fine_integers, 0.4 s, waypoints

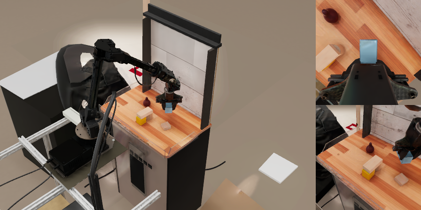R 315 -71 78, 14 16 -98, 71 -70 -1, 28. Camera -494 -809 975, 55 54 -63, 70 -71 0
31462,-7068,7762,-28035,-11656,-2928,2786

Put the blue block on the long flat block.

27638,-3338,9326,-30286,-5855,-3123,1678
